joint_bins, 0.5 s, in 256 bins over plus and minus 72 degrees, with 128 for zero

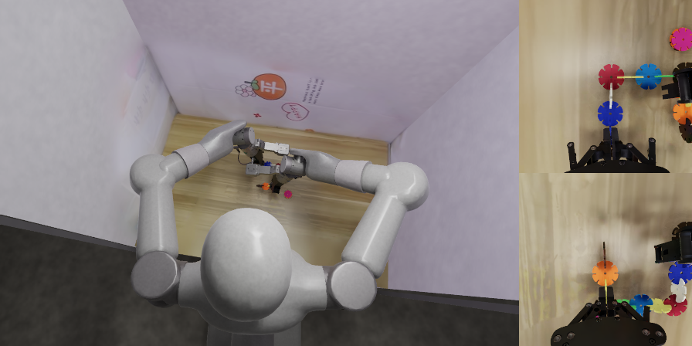R joints 92 29 -125 -96 64 36 21, 375 -57 59, 1 26 -96, 100 -5 -1, 1. L joints -79 12 109 -60 -42 30 -47, 474 -13 60, -1 -30 -95, -100 5 0, 1. Camera 18 -10 1261, 32 1 -95, 3 -100 0

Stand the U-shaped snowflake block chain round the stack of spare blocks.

132 130 121 134 96 102 157 0 144 141 103 102 113 166 167 0
